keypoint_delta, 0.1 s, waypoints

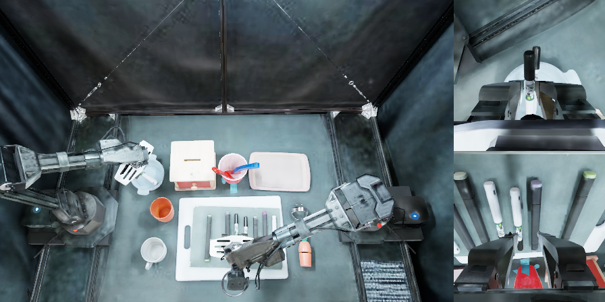R 17 986 152, -7 95 32, -100 -8 1, 21. L -313 972 382, -31 92 22, 50 -4 87, 12. Camera 1061, 0 91 42, 100 0 0

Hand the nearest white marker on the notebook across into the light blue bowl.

R504515497506498503514501503 L496508498487498487499496508
